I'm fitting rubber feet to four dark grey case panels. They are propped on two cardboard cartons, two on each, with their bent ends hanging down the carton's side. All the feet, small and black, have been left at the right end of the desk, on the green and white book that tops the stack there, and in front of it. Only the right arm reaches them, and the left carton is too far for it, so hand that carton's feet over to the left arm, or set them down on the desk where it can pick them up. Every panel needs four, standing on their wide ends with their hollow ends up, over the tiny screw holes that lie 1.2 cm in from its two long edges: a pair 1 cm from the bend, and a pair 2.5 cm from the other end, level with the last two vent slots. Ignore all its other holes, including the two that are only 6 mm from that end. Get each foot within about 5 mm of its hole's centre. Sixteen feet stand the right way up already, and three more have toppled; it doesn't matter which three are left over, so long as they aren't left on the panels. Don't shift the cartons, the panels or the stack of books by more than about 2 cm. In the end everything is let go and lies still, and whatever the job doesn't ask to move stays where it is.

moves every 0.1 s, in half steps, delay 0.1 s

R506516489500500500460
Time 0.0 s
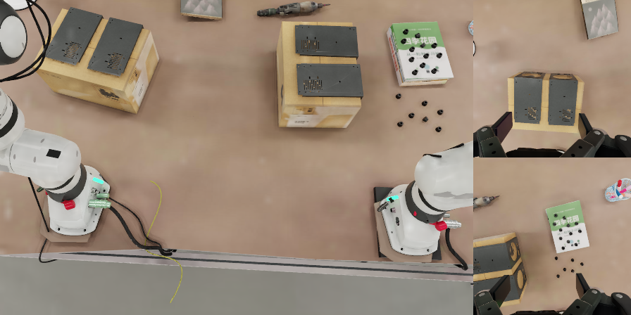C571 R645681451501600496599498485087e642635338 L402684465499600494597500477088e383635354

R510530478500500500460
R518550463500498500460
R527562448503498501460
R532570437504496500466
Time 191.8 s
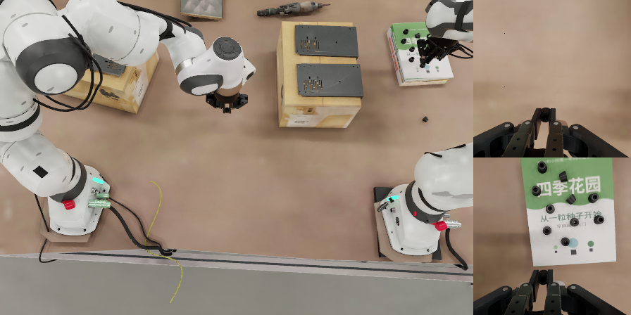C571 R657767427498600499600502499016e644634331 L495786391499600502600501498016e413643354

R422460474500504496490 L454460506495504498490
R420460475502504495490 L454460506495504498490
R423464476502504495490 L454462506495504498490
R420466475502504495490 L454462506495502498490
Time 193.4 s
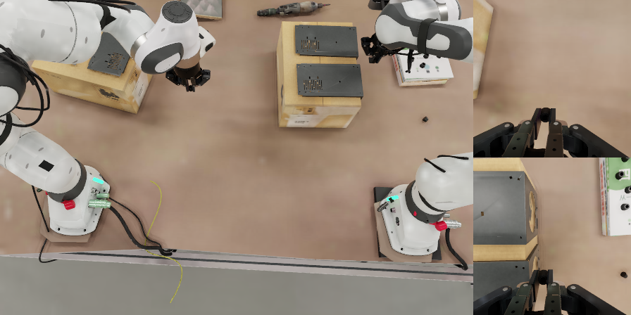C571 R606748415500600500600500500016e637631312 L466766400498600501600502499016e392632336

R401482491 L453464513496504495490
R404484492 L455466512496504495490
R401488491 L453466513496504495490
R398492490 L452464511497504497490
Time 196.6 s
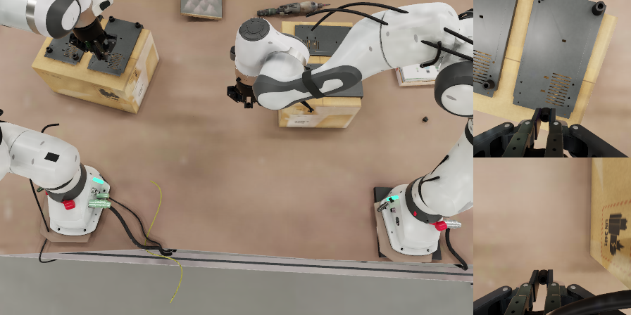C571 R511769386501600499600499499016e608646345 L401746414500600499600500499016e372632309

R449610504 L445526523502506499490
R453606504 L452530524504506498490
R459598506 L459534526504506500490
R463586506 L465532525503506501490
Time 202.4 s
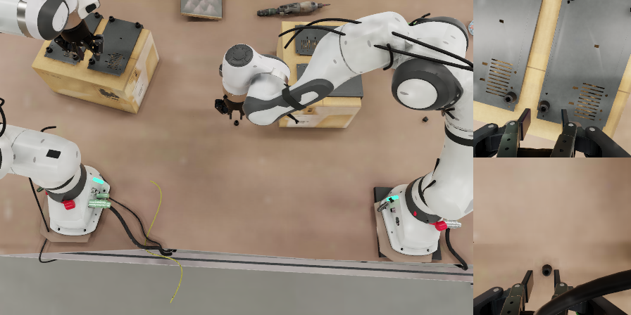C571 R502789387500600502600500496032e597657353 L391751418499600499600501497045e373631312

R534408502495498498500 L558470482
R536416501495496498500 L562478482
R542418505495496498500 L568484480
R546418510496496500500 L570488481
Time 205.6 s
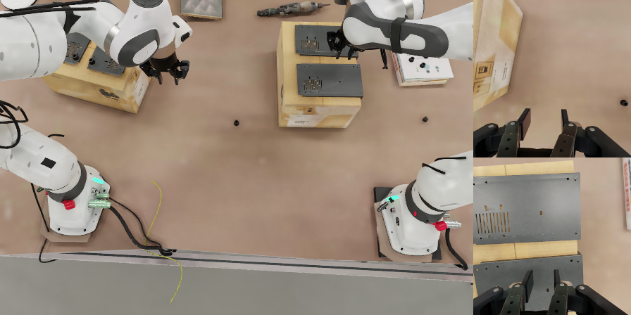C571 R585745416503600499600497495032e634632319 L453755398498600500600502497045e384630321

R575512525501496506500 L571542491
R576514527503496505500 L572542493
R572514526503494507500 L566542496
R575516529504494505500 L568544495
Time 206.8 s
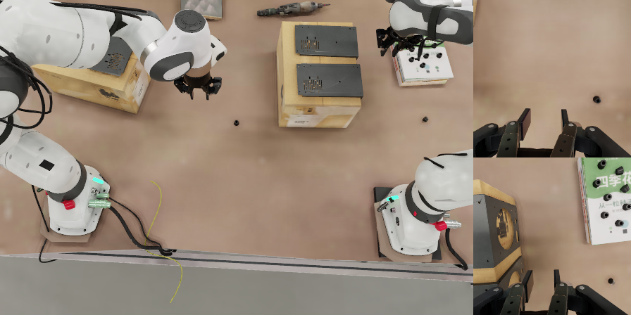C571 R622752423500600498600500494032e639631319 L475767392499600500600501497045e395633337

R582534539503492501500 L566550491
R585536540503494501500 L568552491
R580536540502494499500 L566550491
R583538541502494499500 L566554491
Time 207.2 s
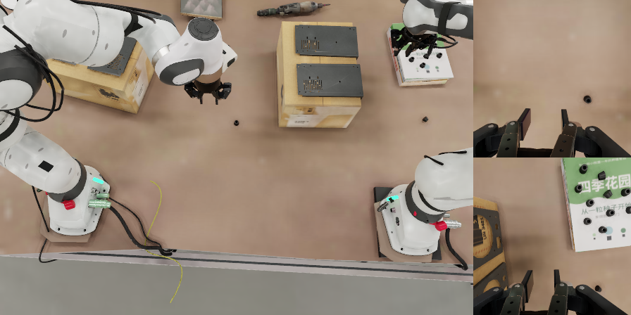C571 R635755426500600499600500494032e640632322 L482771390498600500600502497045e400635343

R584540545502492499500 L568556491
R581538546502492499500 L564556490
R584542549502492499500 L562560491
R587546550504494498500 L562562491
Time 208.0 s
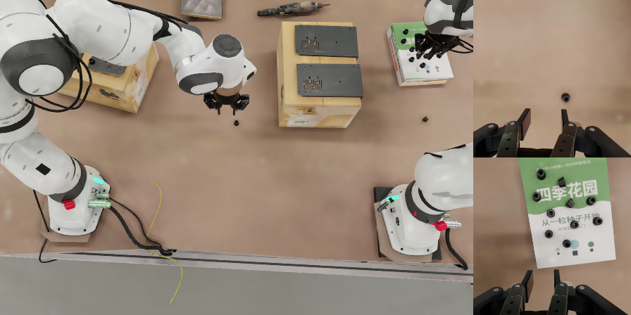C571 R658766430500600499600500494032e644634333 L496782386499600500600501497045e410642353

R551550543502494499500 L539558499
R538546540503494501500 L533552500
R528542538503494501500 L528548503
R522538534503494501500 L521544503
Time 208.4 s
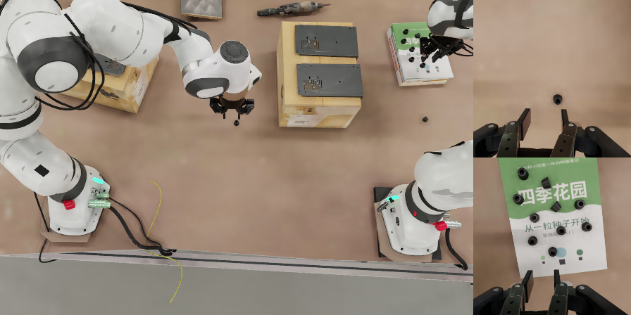C571 R664772432501600498600499495032e646636340 L500787385499600499600501497045e414645356

R517534532 L520540504
R514530531 L517538503
R513526529 L517534503
R513526529 L515534504
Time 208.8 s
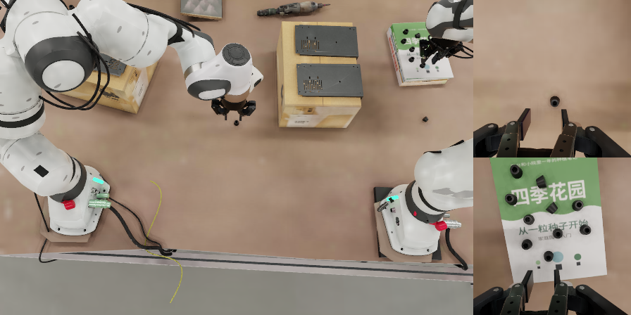C571 R666776433501600498600499496032e646637343 L501790385499600499600501497045e416647358

R511526528 L514534502
R511526528 L514534502
R508520527 L512530503
R508516527 L512528503
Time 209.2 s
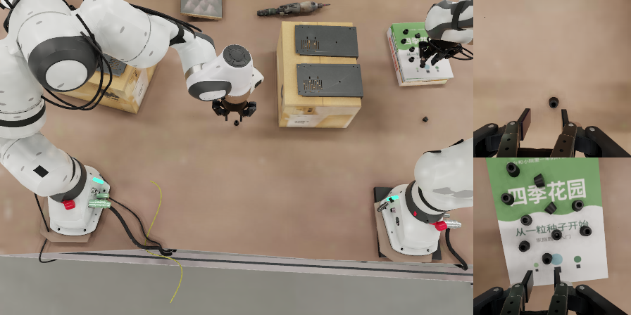C571 R667778433501600498600499496032e646638345 L501791385499600499600501497045e417648358

R508512527 L512526503
R508510527503496503500 L511524504
R508510527503496503500 L511524504
R508510523 L510522502
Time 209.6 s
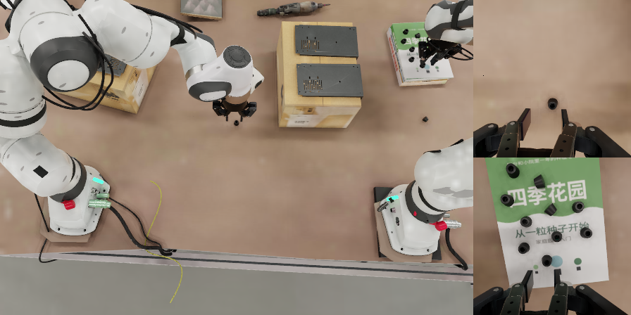C571 R667779434501600499600499496032e647639346 L502792385499600499600501497045e418648358

R505510515 L507516501
R502506508 L504508500
R497502503
R497498499 L501496502
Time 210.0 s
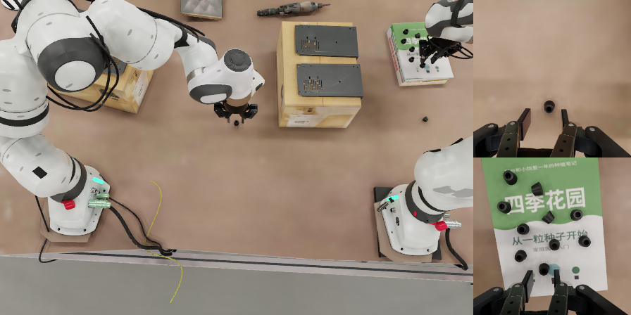C571 R668781436500600499600500497032e647640348 L503795385500600500600500497045e420650359

R497496497 L498494501
R497496497 L498496501
R497496497 L496496500
R497496497 L496496500
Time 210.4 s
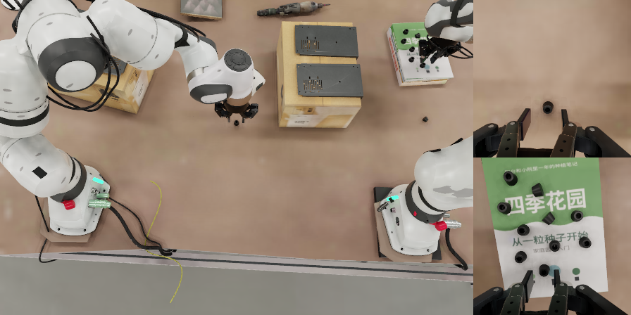C571 R668781437500600499600500497032e647640349 L503795386500600500600500497045e420650359

R498496496 L496496500
R500496496 L496496500
R500496496 L496496500
R500496496 L496496500
R498496496 L496496500
R498496496 L496496500
R498498496 L496496500
R497498495 L496498500
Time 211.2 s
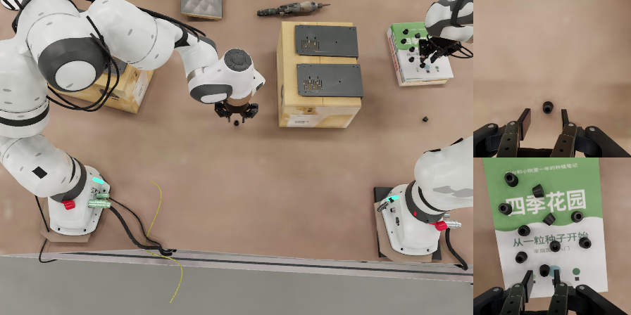C571 R668780437500600500600500497032e647640348 L503795386500600500600500497045e420650359

R499500494 L495498498
R499500494 L495500498
L495500498
L495500498
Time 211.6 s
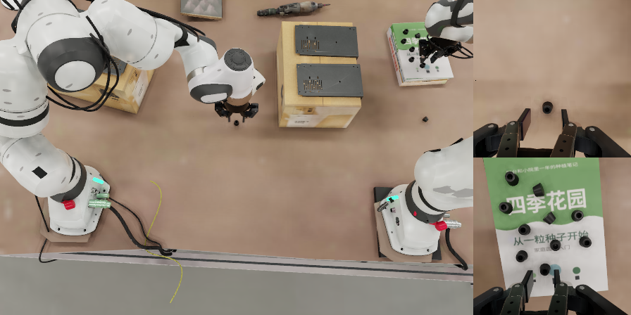C571 R668780436500600500600500497032e647640348 L503794386500600500600500497045e420650359

L495500498
L495500498
hold
hold
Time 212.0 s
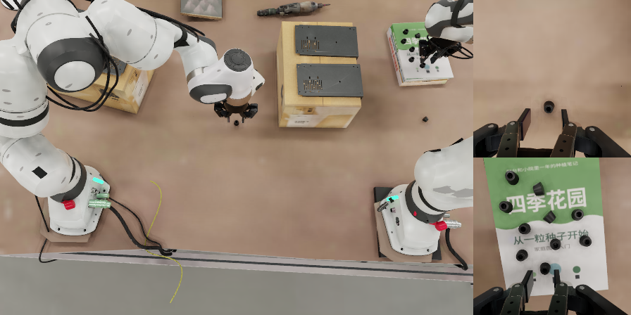C571 R668780436500600500600500497032e647640348 L503795385500600500600500496045e419650359

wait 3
R500510500 L503510501
R500520500 L504518500
R501524502 L504524500
R500528504 L507528501
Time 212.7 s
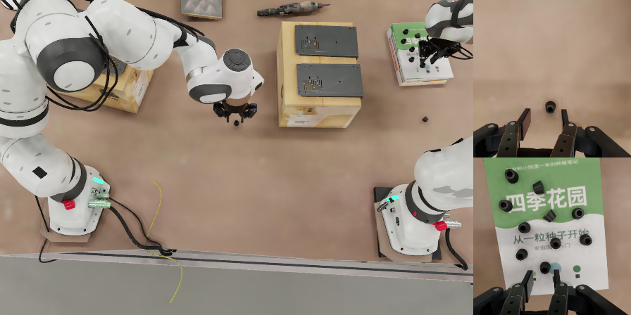C571 R668781436500600499600500497032e647640348 L502795386500600500600500497045e419650359

R502530508 L511532499
R502534510 L513536500
R501534511 L517536499
R501532511 L520534500
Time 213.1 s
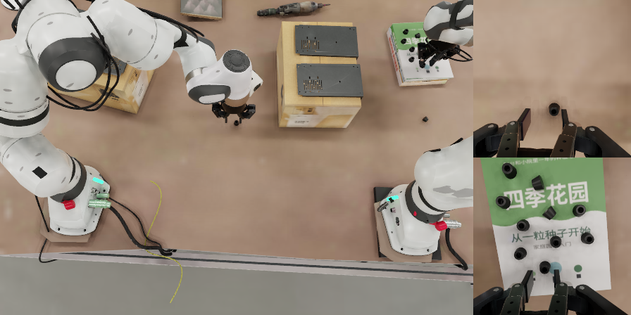C571 R667783435500600499600500497032e647640349 L500797386498600500600502497045e420650360

R501528513 L522530501
R501524513 L524528500
R501520513 L525524502
R501518513 L525520502
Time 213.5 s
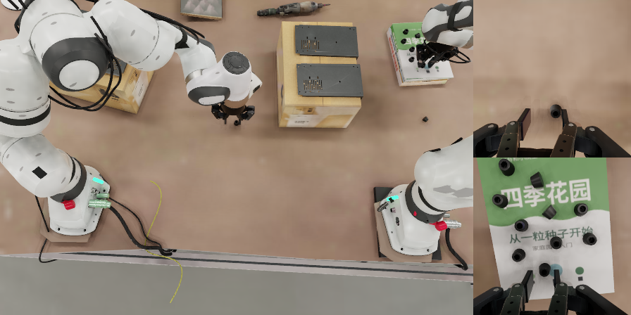C571 R667785435500600499600500497032e647641350 L500798385498600499600502497045e421651360

R501516513 L525518502
R501514513 L525518502
R502514510 L522518501
R502510508 L519514502
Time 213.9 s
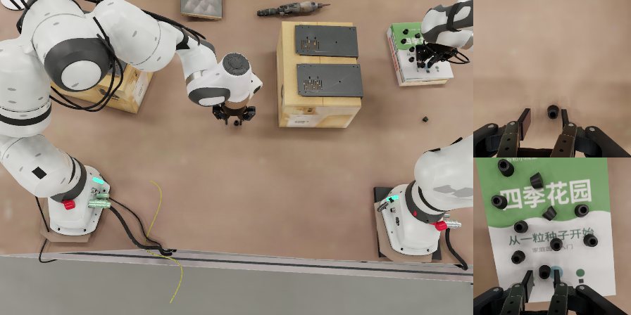C571 R667786435500600499600500497032e647641351 L501800385499600500600501497045e421652360

R503506507 L512508503
R502500508 L506502504
R503498505
R502496504 L498496501
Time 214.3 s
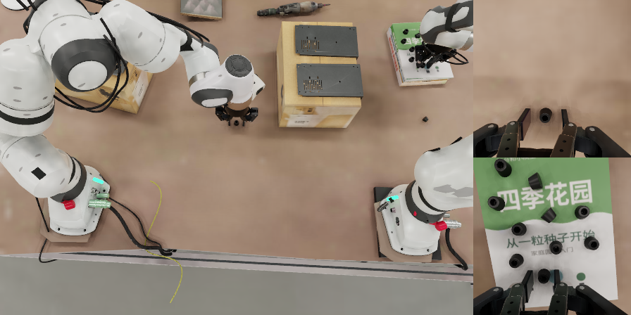C571 R668787436500600500600500497032e648642352 L504801386500600500600500497045e423654361

L496496500
L495496498
R498500496 L495496498
R498500496 L495496498
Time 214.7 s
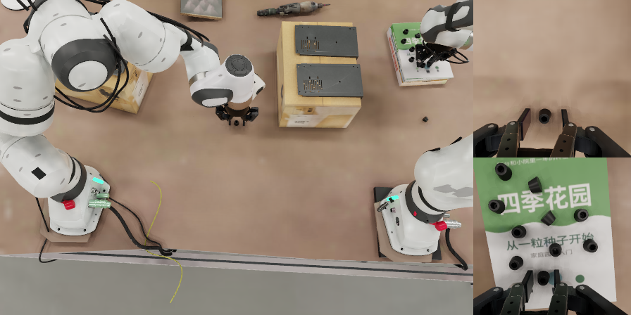C571 R668787437500600500600500497032e648642352 L504801386500600500600500497045e423654362

R498500496 L495496498
R498500496 L495496498
R498500496 L495496498
R498500496 L495496498
R498500496 L495496498
R498500496 L495496498
L495496498
L495496498
L496498500
L497498499
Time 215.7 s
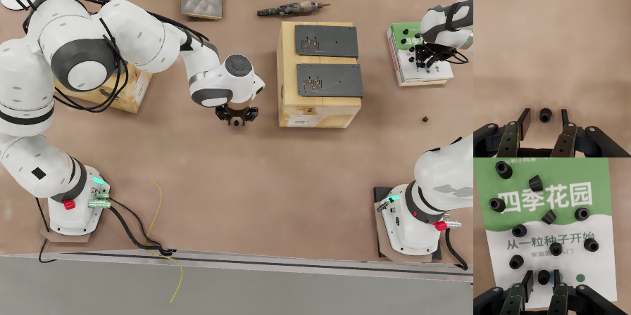C571 R668787436500600500600500497032e648642352 L503801386500600500600500497045e423654361

hold
hold
hold
R500498500500500500468 L500500500498498501460
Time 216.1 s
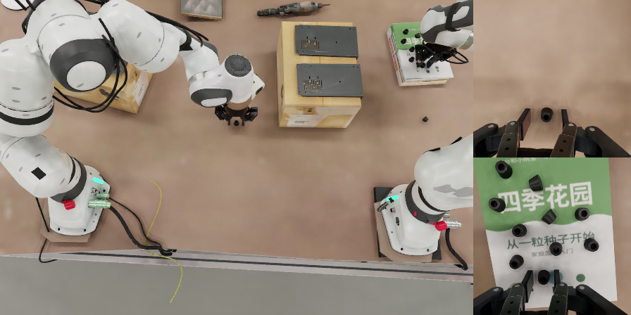C571 R668787436500600500600500497032e648642352 L503801386500600500600500496045e423653361

R500498500500500500468 L500500500498498501460
R500498500500500500470 L500500500498498501460
R500498500500500500480 L500500500498498501469
R500498500500500500484 L500500500498500501479
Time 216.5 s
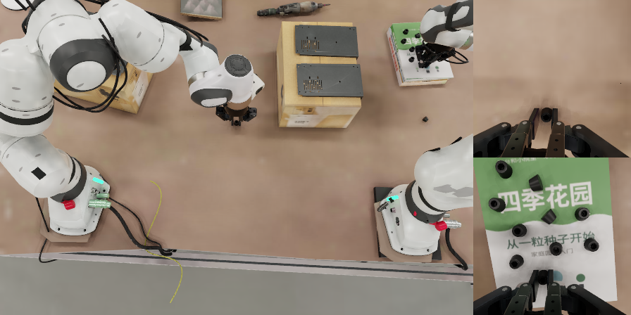C571 R668787436500600499600500497016e648642352 L503801386500600500600500497019e423653361

R500498500500500500484 L500500500498500501485
R500498500500500500484 L502500499498500501485
L504500498500500500485
L505500497
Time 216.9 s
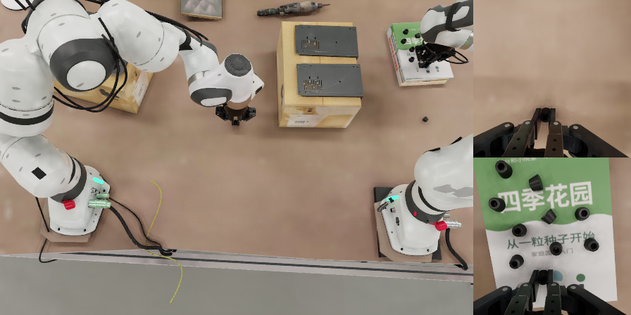C571 R668787436500600499600500497016e648642352 L503801386500600500600500497016e422653361

L505500497
L504500498
hold
R497482499 L499482503
R494466496 L495462503
R484446490 L479440507
R475430483 L462424513
R455418470 L430410521
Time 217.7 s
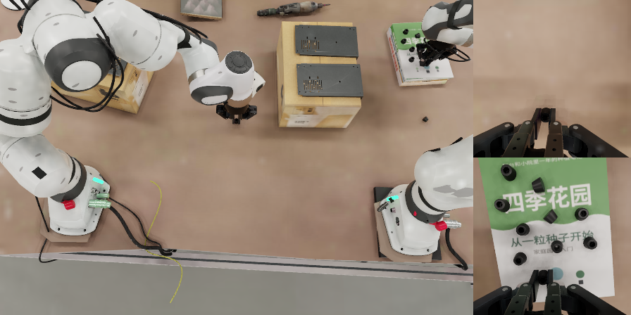C571 R667783436499600499600501498016e647641349 L503796386500600500600500498016e420651360

R440412455 L402404527
R426414439 L380404531
R420416431 L369408532
R426428431502504495490 L373418526
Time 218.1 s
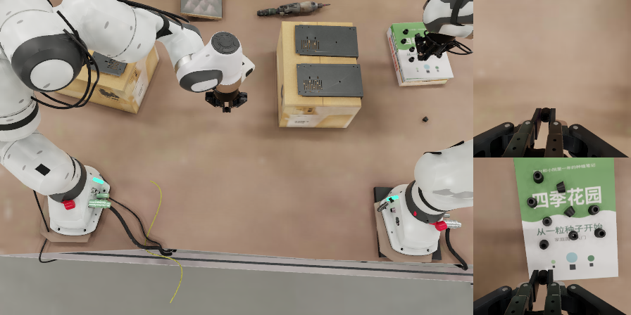C571 R658771433498600499600502499016e645636339 L493784391500600499600500499016e410643354

R434438433502504495490 L384430521
R444448440502504495490 L397440515
R450454444502504495490 L403444514
R449456446502504495490 L406444515
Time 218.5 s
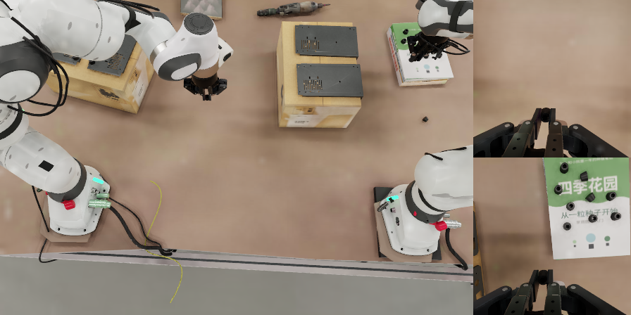C571 R647761426497600499600503499016e642632326 L478773396500600499600500499016e399635345

R450458448501506493490 L408446516
R448458449502506495490 L407444519
R448456449502506495490 L406442521
R449458451504504494490 L408444520
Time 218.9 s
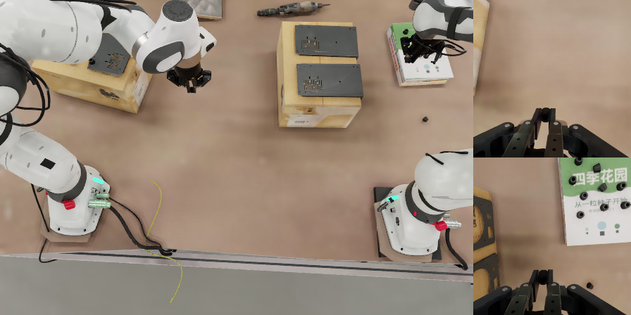C571 R638755420498600498600502499016e641631316 L466766399499600499600501498016e392632336

R447458452504504494490 L408444520
R444458451503506497490 L407444519
R444460451503506497490 L411448517
R442464452503506497490 L409450518
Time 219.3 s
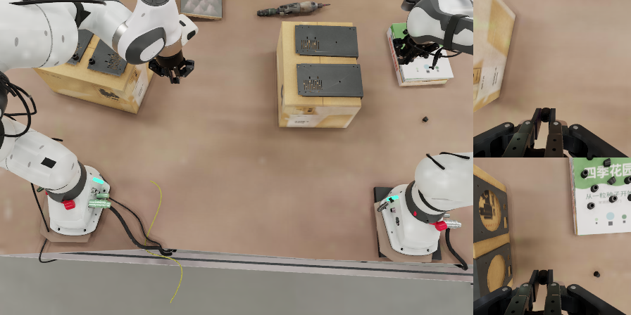C571 R629748414499600498600501500016e640631307 L454757403499600499600501498016e386630327

R440468451504506498490 L407452519
R440472451504506498490 L409456518
R439478449504506498490 L405462518
R437482450504508498490 L404468516
